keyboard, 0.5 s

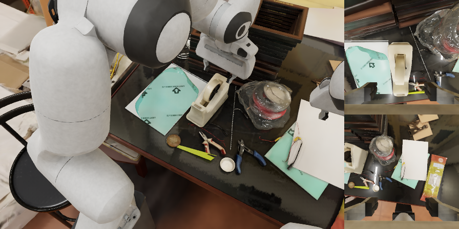R 414 515 304, -1 100 2, 93 2 -37, 78. L 160 656 580, -17 96 -22, 79 -1 -62, 78. Camera 833, 0 85 53, 100 0 0

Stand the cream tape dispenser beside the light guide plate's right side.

L> r1
